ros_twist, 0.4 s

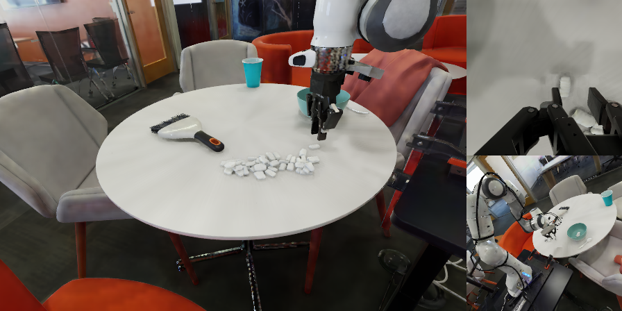R 427 66 49, 0 1 -100, -81 58 0, 34. Camera 184 625 371, 60 -58 -55, -73 -68 -7

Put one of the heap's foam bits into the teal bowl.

twist: {linear: {x: 0.002, y: -0.001, z: -0.031}, angular: {x: 0.00, y: 0.00, z: 0.00}}
gripper: {position: 0.034}
